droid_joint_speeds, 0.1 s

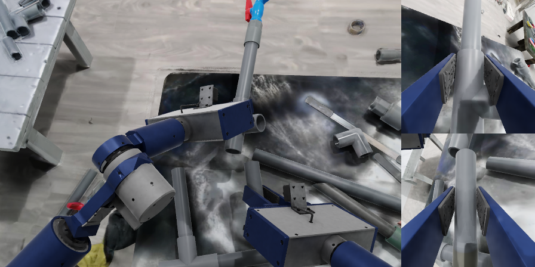R joints -89 108 65 -104 3 69 15, 437 47 81, 51 52 -68, 22 -85 -48, 25. L joints -111 -92 131 -88 -8 57 -49, 603 88 78, 59 -47 -66, -10 -85 52, 32. Camera 295 74 661, 39 13 -91, 11 -99 -9

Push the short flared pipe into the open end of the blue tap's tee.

[-0.33, 0.34, -0.16, 0.09, -0.52, -0.32, 0.41, 1.00, 0.14, -0.22, -0.08, -0.07, 0.28, 0.08, -0.29, 1.00]
